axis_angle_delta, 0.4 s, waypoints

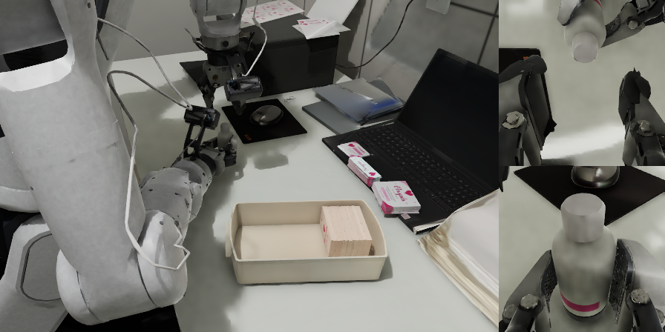R 296 114 54, 68 73 -8, 73 -68 0, 40. L 294 119 138, 1 -1 -100, -100 3 -1, 49. Camera 58 -647 551, 30 76 -58, 93 -36 0

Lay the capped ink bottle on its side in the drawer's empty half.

right position: 0.2 -4.0 3.0; rotation: -0.65 0.76 -0.08 9.8; gripper: 0.0
left position: 1.1 6.6 3.9; rotation: -0.10 -0.99 0.09 6.5; gripper: 6.0
